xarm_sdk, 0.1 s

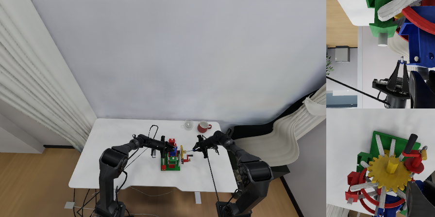R 335 -168 235, 8 46 -89, -96 -20 -19, 10. L 329 -13 252, 1 -87 -49, 100 1 0, 11. Camera -63 62 1103, 66 -1 -75, 1 -100 2
right.set_servo_cartesian([334.9, -168.4, 234.6, -168.1, 25.0, -73.1])
right.set_gripper_position(86)
left.set_servo_cartesian([328.6, -13.4, 252.4, -180.0, 60.4, 90.9])
left.set_gripper_position(90)

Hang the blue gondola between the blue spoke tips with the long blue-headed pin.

right.set_servo_cartesian([349.8, -167.5, 234.6, -168.3, 28.4, -81.1])
right.set_gripper_position(0)
left.set_gripper_position(0)
